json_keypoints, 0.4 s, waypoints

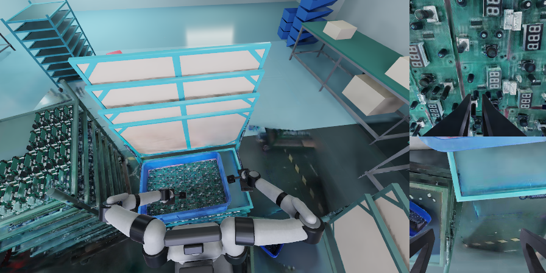R 314 -298 212, 3 -2 -100, 100 0 3, 89. L 301 184 32, 0 2 -100, -100 0 0, 11. Camera -76 -41 1218, 61 -3 -79, -8 -100 -2
{"right": {"points": [310.4, -295.4, 332.0, 259.4, -297.6, 210.4, 368.8, -298.1, 213.8]}, "left": {"points": [301.0, 181.9, 152.0, 285.4, 184.0, 32.0, 316.5, 183.9, 32.0]}}

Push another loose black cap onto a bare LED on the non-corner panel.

{"right": {"points": [310.4, -295.4, 332.0, 259.5, -297.6, 210.4, 368.7, -298.1, 213.8]}, "left": {"points": [303.1, 180.4, 146.5, 288.4, 182.2, 26.4, 319.4, 181.9, 26.6]}}
